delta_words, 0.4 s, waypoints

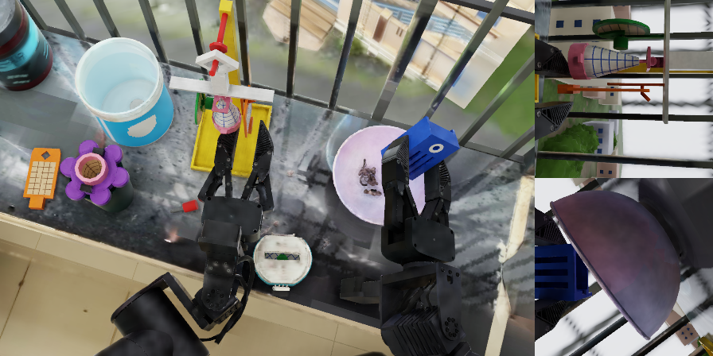R 206 777 275, 9 12 99, -82 -56 14, 56. L -27 808 318, 15 0 99, 99 0 -15, 30. Camera 891, 0 96 29, 100 0 0

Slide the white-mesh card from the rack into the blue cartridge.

R up 1 tipaway 0 close 41 L up 1 away 1 tipaway 0 close 30
